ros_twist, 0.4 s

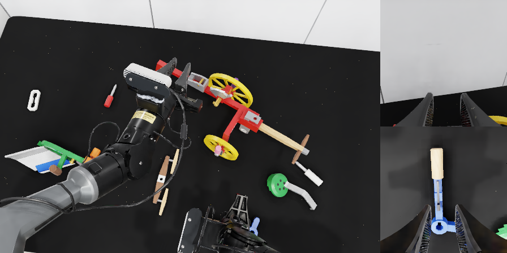R 177 -79 73, 26 -2 -97, 95 -16 26, 21. L 456 45 202, 94 -31 -16, -30 -95 5, 24. Camera 103 -8 800, 36 3 -93, 9 -100 0

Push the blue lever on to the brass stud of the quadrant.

right_twist: {linear: {x: -0.001, y: -0.001, z: -0.001}, angular: {x: -0.01, y: 0.01, z: 0.00}}
right_gripper: {position: 0.021}
left_twist: {linear: {x: 0.000, y: 0.000, z: 0.000}, angular: {x: 0.00, y: 0.00, z: 0.00}}
left_gripper: {position: 0.024}
